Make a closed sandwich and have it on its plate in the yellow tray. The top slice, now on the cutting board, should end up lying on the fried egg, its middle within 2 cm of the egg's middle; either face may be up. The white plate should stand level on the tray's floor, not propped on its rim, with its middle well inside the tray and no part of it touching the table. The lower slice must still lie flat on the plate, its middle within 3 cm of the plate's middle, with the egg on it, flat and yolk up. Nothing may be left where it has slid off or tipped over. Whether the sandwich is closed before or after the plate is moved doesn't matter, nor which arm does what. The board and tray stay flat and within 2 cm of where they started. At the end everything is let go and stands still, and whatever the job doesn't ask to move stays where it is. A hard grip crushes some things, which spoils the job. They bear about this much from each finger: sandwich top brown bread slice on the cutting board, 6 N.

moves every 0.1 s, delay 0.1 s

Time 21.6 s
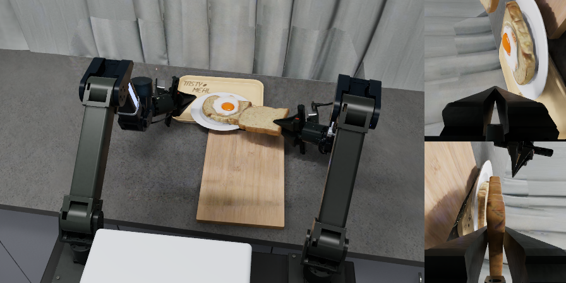C549 R542727466418521554484402514016 L488729494579526555476596488000

R500500502 L497511500496498501500
L498508499
L499504499
hold
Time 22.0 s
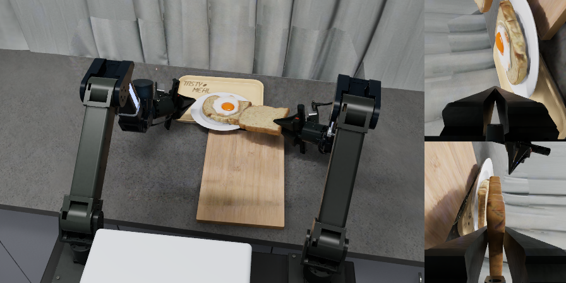C549 R543728467419521554483402513016 L487732494578529556475596484000

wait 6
R504499500 L504500493498497502540
R507499499 L507498485496495503540
R513498497 L514495476495494505540
R517496496 L518492471494493507540
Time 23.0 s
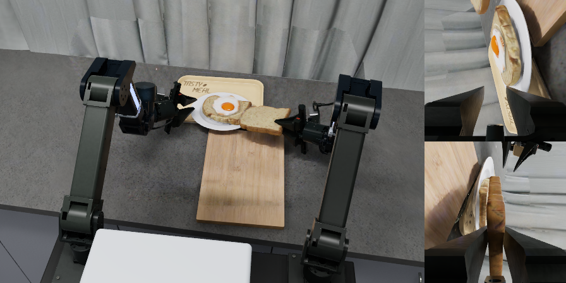C549 R544728467419522555483402514016 L488733490574534558473594478038

R513496496 L513494478495493506539
R514496495 L514496479494492506522
R516495494 L515499476492490507507
R514495496 L514498481494493505500
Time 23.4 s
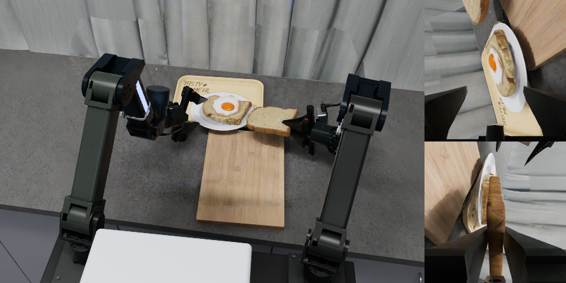C549 R550727465420522555483402514016 L494732480565546561467589468082

R512495496 L519501485494493505500
R512496495 L522505486492490507500
R510496496 L519504488494493506500
R506496496 L521506495494493505500
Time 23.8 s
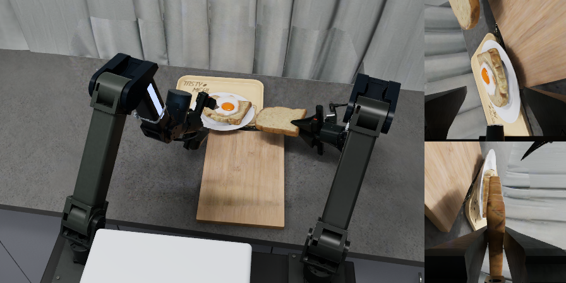C549 R555727465420522555483403514016 L503733472556556561463583458083

R504496497 L523510502494489506500
R505496497 L526511499494491505500
R503496498 L522517502493492505500
R501496498 L515517512493491505500
